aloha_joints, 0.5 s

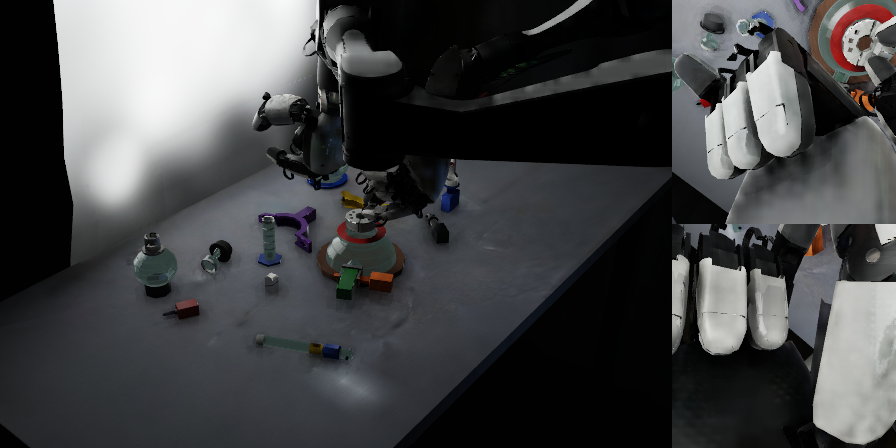R joints -25 -84 83 69 -54 139, 442 52 99, 27 11 -96, 52 -85 5, 8, tips 44 90 65, 45 55 70, 27 74 5, 40 74 -9, 51 73 -27. L joints 0 -76 76 5 81 -163, 551 153 214, 71 60 -36, -30 -21 -93, 27, tips 35 -99 69, 35 -46 70, 12 -75 5, 24 -76 -10, 38 -77 -26. Camera -248 942 737, 56 -66 -51, -76 -65 0
[-0.001, -1.334, 1.322, 0.093, 1.414, -2.840, 0.28, 0.035, -0.099, 0.069, 0.035, -0.046, 0.070, 0.012, -0.075, 0.005, 0.024, -0.076, -0.010, 0.038, -0.077, -0.026, -0.432, -1.474, 1.443, 1.197, -0.941, 2.434, 0.09, 0.044, 0.090, 0.065, 0.045, 0.055, 0.070, 0.027, 0.074, 0.005, 0.040, 0.074, -0.009, 0.051, 0.073, -0.027]

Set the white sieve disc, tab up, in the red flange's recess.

[-0.001, -1.334, 1.322, 0.093, 1.414, -2.840, 0.34, 0.035, -0.099, 0.069, 0.035, -0.047, 0.070, 0.012, -0.075, 0.005, 0.024, -0.076, -0.010, 0.038, -0.077, -0.026, -0.453, -1.501, 1.481, 1.218, -0.951, 2.412, 0.00, 0.044, 0.090, 0.065, 0.045, 0.055, 0.070, 0.027, 0.074, 0.005, 0.040, 0.074, -0.009, 0.051, 0.073, -0.027]
